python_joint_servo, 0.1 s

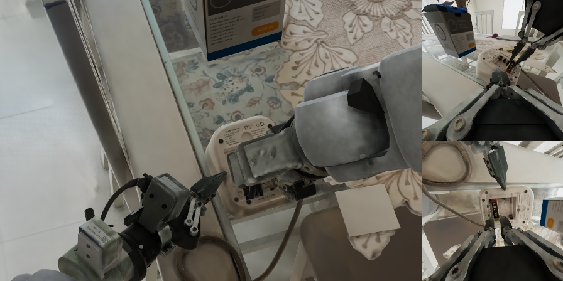R joints -102 -74 50 109 79 -22 -11, 516 -146 52, 38 3 -93, 92 5 38, 14. L joints 31 -56 18 -101 -38 16 16, 534 -83 56, 49 -84 -23, -86 -51 -1, 0. Camera 122 67 815, 52 -17 -84, -31 -95 0
right.servo_j([-1.780, -1.291, 0.867, 1.908, 1.380, -0.381, -0.194])
right.gripper.move(0.014)
left.servo_j([0.540, -0.976, 0.322, -1.765, -0.669, 0.284, 0.277])
left.gripper.move(0.000)

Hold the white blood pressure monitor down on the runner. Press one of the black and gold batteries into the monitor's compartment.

right.servo_j([-1.787, -1.264, 0.858, 1.912, 1.364, -0.348, -0.191])
right.gripper.move(0.000)
left.servo_j([0.542, -0.975, 0.332, -1.758, -0.669, 0.303, 0.276])
